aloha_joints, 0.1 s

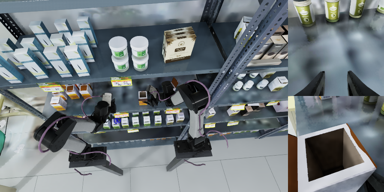R joints 21 113 38 40 -45 -26, 336 -56 65, 29 87 -40, 95 -32 -1, 63. L joints -34 84 14 43 -19 -10, 312 165 101, 88 -21 -43, -22 -97 2, 27. Camera -190 -27 974, 51 -2 -86, -7 -100 -2
[-0.592, 1.459, 0.245, 0.745, -0.323, -0.177, 0.30, 0.359, 1.972, 0.670, 0.693, -0.793, -0.446, 0.70]

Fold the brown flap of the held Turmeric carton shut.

[-0.762, 1.508, 0.289, 0.676, -0.519, -0.275, 0.18, 0.359, 1.971, 0.671, 0.702, -0.790, -0.452, 0.64]
